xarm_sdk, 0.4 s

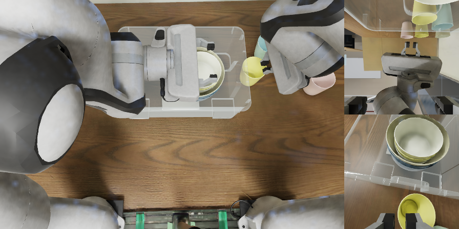R 418 -236 167, 2 35 -94, 98 18 9, 11. L 381 -67 257, 3 -100 0, 100 3 0, 76. Camera 30 38 891, 32 -1 -95, 0 -100 1
right.set_servo_cartesian([418.1, -235.9, 167.2, 174.7, -19.9, 102.2])
right.set_gripper_position(125)
left.set_servo_cartesian([381.4, -67.3, 256.5, 12.1, 89.8, -76.4])
left.set_gripper_position(829)

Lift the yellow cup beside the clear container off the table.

right.set_servo_cartesian([417.8, -252.5, 125.9, 172.1, -21.9, 95.0])
right.set_gripper_position(140)
left.set_servo_cartesian([383.4, -93.2, 255.3, 35.1, 89.8, -53.0])
left.set_gripper_position(850)
